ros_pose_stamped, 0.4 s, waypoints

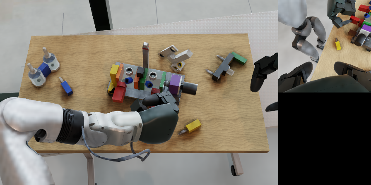R 278 -220 248, -34 59 -74, 92 36 -13, 40, tips -28 53 125, -26 100 122, -53 37 50. L 298 -5 161, 77 13 -62, -17 -90 -40, 15, tips 17 69 118, 19 91 115, 49 35 46. Camera 1 3 803, 46 3 -89, 1 -100 -3
right_pose: {position: {x: 0.2778, y: -0.2196, z: 0.2481}, orientation: {x: -0.545, y: -0.756, z: -0.150, w: 0.330}}
right_gripper: {position: 0.0404}
right_thumb: {thumb_x: -0.0275, thumb_y: 0.0526, thumb_z: 0.1249}
right_index: {index_x: -0.0257, index_y: 0.0997, index_z: 0.1220}
right_middle: {middle_x: -0.0525, middle_y: 0.0370, middle_z: 0.0503}
left_pose: {position: {x: 0.2977, y: -0.0049, z: 0.1607}, orientation: {x: -0.885, y: 0.168, z: -0.407, w: 0.150}}
left_gripper: {position: 0.0149}
left_thumb: {thumb_x: 0.0166, thumb_y: 0.0689, thumb_z: 0.1176}
left_index: {index_x: 0.0188, index_y: 0.0910, index_z: 0.1145}
left_middle: {middle_x: 0.0491, middle_y: 0.0347, middle_z: 0.0465}

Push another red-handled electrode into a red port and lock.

right_pose: {position: {x: 0.2779, y: -0.2196, z: 0.2479}, orientation: {x: -0.545, y: -0.756, z: -0.150, w: 0.330}}
right_gripper: {position: 0.0452}
right_thumb: {thumb_x: -0.0275, thumb_y: 0.0529, thumb_z: 0.1249}
right_index: {index_x: -0.0255, index_y: 0.0990, index_z: 0.1219}
right_middle: {middle_x: -0.0525, middle_y: 0.0370, middle_z: 0.0502}
left_pose: {position: {x: 0.2977, y: -0.0040, z: 0.1589}, orientation: {x: -0.905, y: 0.133, z: -0.400, w: 0.056}}
left_gripper: {position: 0.0384}
left_thumb: {thumb_x: 0.0164, thumb_y: 0.0695, thumb_z: 0.1174}
left_index: {index_x: 0.0189, index_y: 0.0913, index_z: 0.1146}
